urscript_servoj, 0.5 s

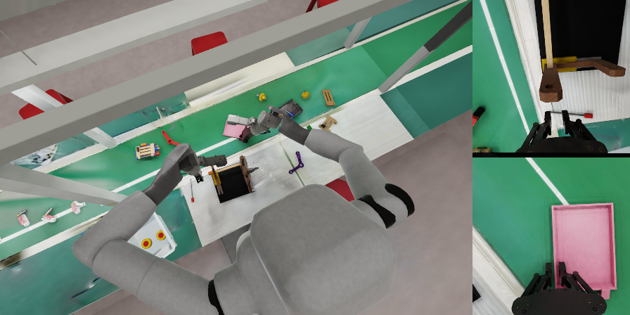R joints 36 29 -53 -74 16 51 33, 487 -116 11, 26 35 -90, 79 -61 -2, 12. L joints -83 43 106 -102 -19 49 -56, 375 148 102, 0 -5 -100, -99 14 -1, 18. Camera 129 95 1014, 26 -13 -96, -45 -89 0
servoj([0.6263, 0.5054, -0.9190, -1.2947, 0.2857, 0.8874, 0.5727]) # right
rq_move(214) # right
servoj([-1.4409, 0.7446, 1.8503, -1.7746, -0.3289, 0.8578, -0.9790]) # left
rq_move(191) # left

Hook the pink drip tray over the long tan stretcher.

servoj([0.6762, 0.5919, -0.9045, -1.3716, 0.2996, 0.9374, 0.6505]) # right
rq_move(194) # left
